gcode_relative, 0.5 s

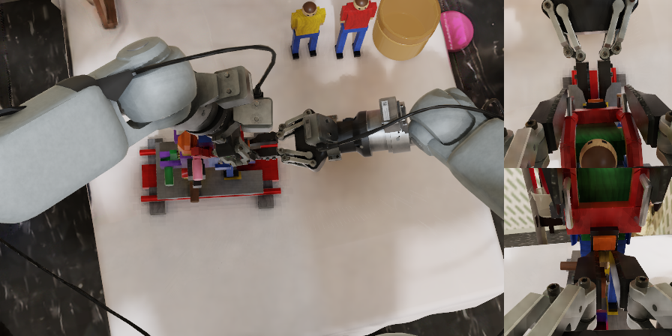R 429 -42 148, 19 95 -24, 98 -19 2, 13. L 426 -52 201, -5 -36 -93, -98 19 -2, 49. Camera 107 33 1359, 23 -6 -97, -25 -97 0

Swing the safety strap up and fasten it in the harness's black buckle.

T1 G91 G1 X3.4 Y2.2 Z3.8 A1.0 B-0.5 C-0.2 S0.0
T2 G91 G1 X-0.1 Y-0.2 Z-0.5 A0.0 B0.0 C0.0 S4.6
